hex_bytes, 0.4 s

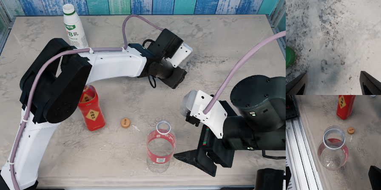R 87 449 199, -69 68 26, 36 0 93, 91. L 107 646 513, 45 78 44, 70 0 -72, 60. Camera 700, 0 83 55, 100 0 0

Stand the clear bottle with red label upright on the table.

747826A6E8059A07F900092760883288B8DE767566
